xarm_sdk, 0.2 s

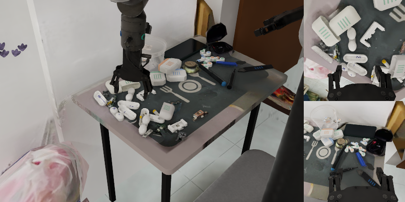R 254 -219 162, 79 14 -59, 16 -99 -2, 72. L 417 154 54, 6 4 -100, -86 -51 -7, 72. Camera -119 650 579, 54 -58 -61, -73 -68 0
right.set_servo_cartesian([254.5, -218.9, 161.8, -178.1, -53.7, 7.6])
right.set_gripper_position(850)
left.set_servo_cartesian([417.4, 153.5, 54.4, -176.0, 0.1, -59.6])
left.set_gripper_position(850)

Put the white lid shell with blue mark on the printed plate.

right.set_gripper_position(843)
left.set_servo_cartesian([420.0, 153.6, 48.0, -176.0, 0.1, -60.0])
